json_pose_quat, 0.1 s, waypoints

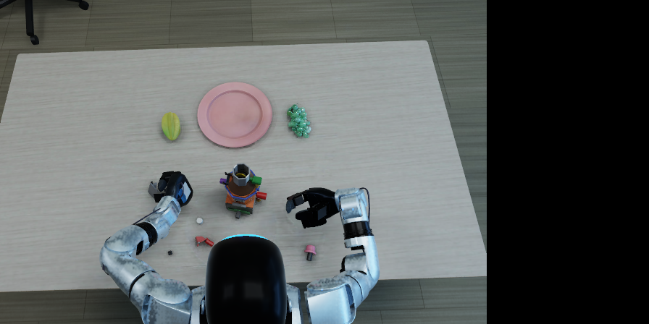R 220 -119 187, -20 81 55, 51 57 -65, 27, tips -52 65 119, -50 99 127, -62 41 42. L 333 239 52, 32 72 -61, 59 -66 -47, 13, tips 5 77 130, 4 94 126, 45 43 58. Camera -10 0 1082, 38 0 -92, -4 -100 -1
{"right": {"position": [0.220, -0.119, 0.187], "rotation": [0.859, -0.423, -0.211, -0.195], "gripper": 0.027, "thumb": [-0.052, 0.065, 0.119], "index": [-0.050, 0.099, 0.127], "middle": [-0.062, 0.041, 0.042]}, "left": {"position": [0.333, 0.239, 0.052], "rotation": [0.344, -0.868, -0.228, -0.274], "gripper": 0.013, "thumb": [0.005, 0.077, 0.130], "index": [0.004, 0.094, 0.126], "middle": [0.045, 0.043, 0.058]}}

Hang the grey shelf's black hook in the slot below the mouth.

{"right": {"position": [0.220, -0.119, 0.188], "rotation": [0.858, -0.426, -0.209, -0.197], "gripper": 0.035, "thumb": [-0.052, 0.066, 0.119], "index": [-0.050, 0.098, 0.126]}, "left": {"position": [0.339, 0.253, 0.042], "rotation": [0.348, -0.867, -0.226, -0.276], "gripper": 0.019, "thumb": [0.005, 0.078, 0.130], "index": [0.004, 0.093, 0.126]}}
